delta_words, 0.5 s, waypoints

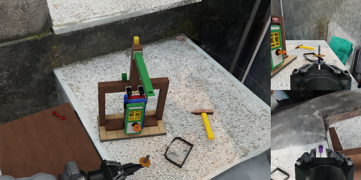R 82 849 359, -13 89 44, -96 0 -29, 29. L 66 793 480, 89 18 42, 43 0 -90, 6. Camera 869, 5 69 72, 100 -7 0

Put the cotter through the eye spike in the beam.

R down 6 away 2 tipaway 0 close 29 L right 0 close 6
